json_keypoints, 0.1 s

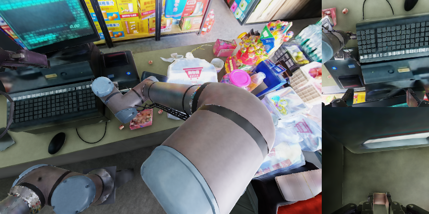R 401 176 32, 14 0 -99, 2 -100 0, 23. L 376 343 438, 51 0 -86, 0 100 1, 87. Camera 74 1 766, 39 -8 -92, -9 -99 5
{"right": {"points": [384.2, 175.3, 151.2, 400.4, 197.3, 32.4, 401.1, 154.2, 32.4]}, "left": {"points": [315.3, 342.9, 541.8, 376.3, 396.8, 438.6, 376.0, 289.7, 438.1]}}

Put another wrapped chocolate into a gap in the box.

{"right": {"points": [382.9, 173.8, 167.4, 399.4, 184.3, 48.5, 399.7, 164.3, 48.5]}}
